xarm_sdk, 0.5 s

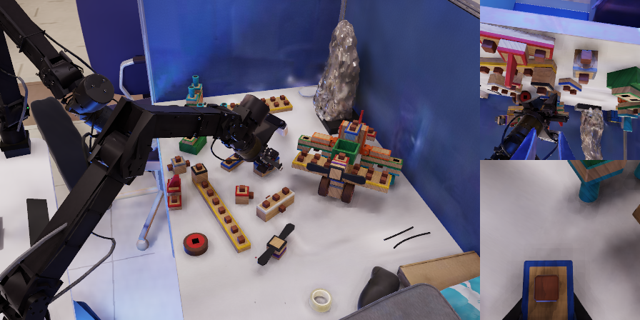R 570 -48 27, 56 20 -80, 34 -94 1, 31. L 297 25 119, 70 -20 -69, 15 98 -13, 20. Camera 161 -819 740, 31 71 -63, 92 -40 0
right.set_servo_cartesian([569.9, -47.7, 27.1, 179.6, -36.7, 20.3])
right.set_gripper_position(302)
left.set_servo_cartesian([296.9, 25.0, 118.8, -169.1, 45.6, 178.9])
left.set_gripper_position(189)

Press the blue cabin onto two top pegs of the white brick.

right.set_servo_cartesian([550.8, -86.6, 117.7, 179.6, -37.7, 20.2])
right.set_gripper_position(0)
left.set_servo_cartesian([296.9, 25.0, 118.5, -169.1, 45.6, 178.8])
left.set_gripper_position(198)
